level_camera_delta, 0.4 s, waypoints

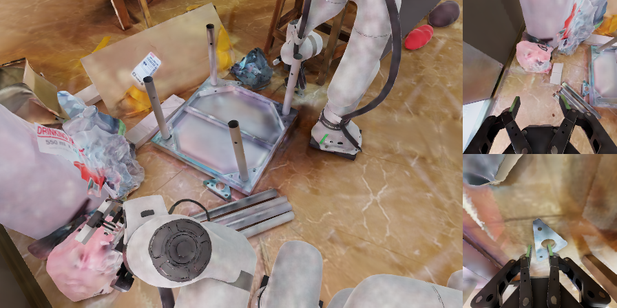R 328 999 1058, 14 98 -13, 70 0 72, 35. L -210 612 146, -46 87 20, 40 0 92, 85. Camera 1024, 0 84 54, 100 0 0

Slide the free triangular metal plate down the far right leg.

R500515496499500499499 L500500500500500500501
